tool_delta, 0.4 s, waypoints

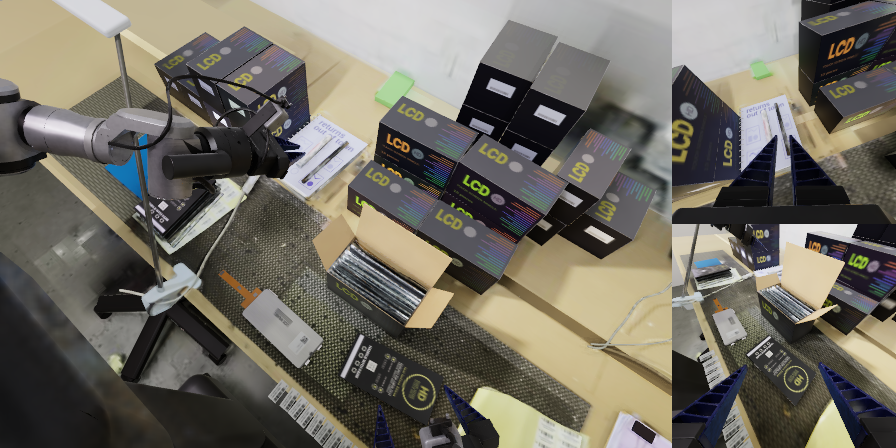R 118 612 23, -19 52 83, 96 -6 26, 103. L -79 607 502, 66 54 52, 56 11 -82, 19. Camera 749, 0 88 47, 100 0 0

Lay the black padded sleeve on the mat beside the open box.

R468510534540478473500 L522500458479523501501
